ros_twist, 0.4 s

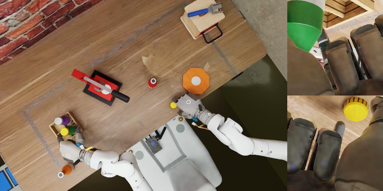R 364 -166 37, 0 0 -100, -98 18 0, 45, tips -70 -134 233, -66 -189 234, -33 -144 134, -12 -146 130, 7 -153 122. L 551 324 79, 52 -10 -85, 18 98 0, 41, tips -58 138 219, -58 192 221, -24 149 122, -4 151 119, 16 156 110. Camera 450 -7 979, 6 -5 -100, -55 -83 1

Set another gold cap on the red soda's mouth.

right_twist: {linear: {x: 0.000, y: 0.000, z: 0.000}, angular: {x: 0.00, y: 0.00, z: 0.00}}
right_gripper: {position: 0.047}
right_thumb: {thumb_x: 0.000, thumb_y: 0.000, thumb_z: 0.000}
right_index: {index_x: 0.000, index_y: 0.000, index_z: 0.000}
right_middle: {middle_x: 0.000, middle_y: 0.000, middle_z: 0.000}
right_ring: {ring_x: 0.000, ring_y: 0.000, ring_z: 0.000}
right_little: {little_x: 0.000, little_y: 0.000, little_z: 0.000}
left_twist: {linear: {x: -0.001, y: 0.000, z: -0.017}, angular: {x: 0.00, y: 0.00, z: 0.00}}
left_gripper: {position: 0.028}
left_thumb: {thumb_x: 0.000, thumb_y: 0.000, thumb_z: 0.000}
left_index: {index_x: 0.000, index_y: 0.000, index_z: 0.000}
left_middle: {middle_x: 0.000, middle_y: 0.000, middle_z: 0.000}
left_ring: {ring_x: 0.000, ring_y: 0.000, ring_z: 0.000}
left_little: {little_x: 0.000, little_y: 0.000, little_z: 0.000}
